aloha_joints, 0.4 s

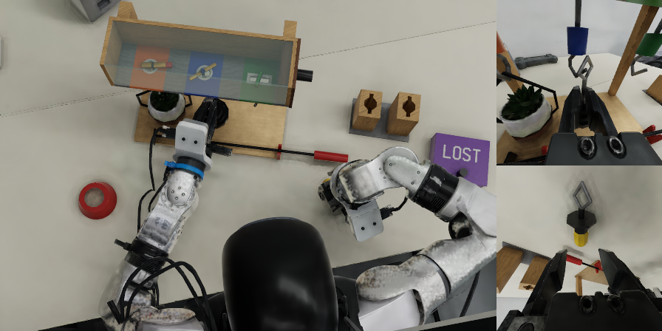R joints -54 -71 42 -25 -31 -53 74, 220 -144 63, 22 7 -97, -30 95 0, 46. L joints -31 30 -29 -3 -34 8 13, 382 45 98, 91 -41 -11, -41 -91 0, 6. Camera -5 42 1085, 27 -4 -96, -16 -99 0
[-0.535, 0.526, -0.505, -0.061, -0.596, 0.144, 0.222, 0.07, -0.939, -1.240, 0.735, -0.433, -0.540, -0.926, 1.295, 0.57]

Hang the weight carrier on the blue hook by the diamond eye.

[-0.586, 0.487, -0.493, 0.084, -0.586, 0.039, 0.142, 0.00, -0.939, -1.240, 0.735, -0.433, -0.540, -0.926, 1.295, 0.57]
